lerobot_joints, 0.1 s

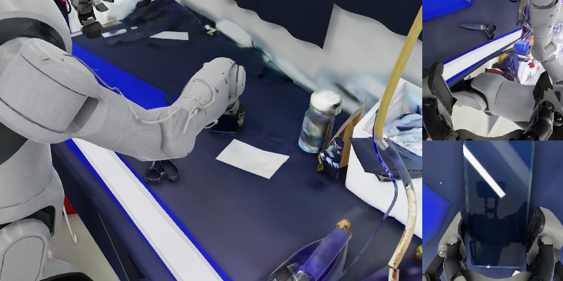R joints -36 -91 51 -44 -69 -17 52, 578 9 13, 38 37 -85, 71 -70 1, 82. L joints 67 -14 -68 -91 -46 -3 -75, 371 305 254, 12 -84 -54, 3 -54 84, 106. Camera -190 -849 865, 50 60 -63, 77 -63 1
{"right_j1.pos": -36.5, "right_j2.pos": -91.3, "right_j3.pos": 51.2, "right_j4.pos": -44.5, "right_j5.pos": -68.5, "right_j6.pos": -16.5, "right_j7.pos": 51.6, "right_grip.pos": 68, "left_j1.pos": 67.0, "left_j2.pos": -13.7, "left_j3.pos": -68.4, "left_j4.pos": -90.6, "left_j5.pos": -46.2, "left_j6.pos": -2.6, "left_j7.pos": -75.1, "left_grip.pos": 88}

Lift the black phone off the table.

{"right_j1.pos": -36.6, "right_j2.pos": -91.1, "right_j3.pos": 51.3, "right_j4.pos": -45.6, "right_j5.pos": -68.3, "right_j6.pos": -16.3, "right_j7.pos": 52.5, "right_grip.pos": 34, "left_j1.pos": 67.0, "left_j2.pos": -13.7, "left_j3.pos": -68.4, "left_j4.pos": -90.6, "left_j5.pos": -46.2, "left_j6.pos": -2.6, "left_j7.pos": -75.1, "left_grip.pos": 87}
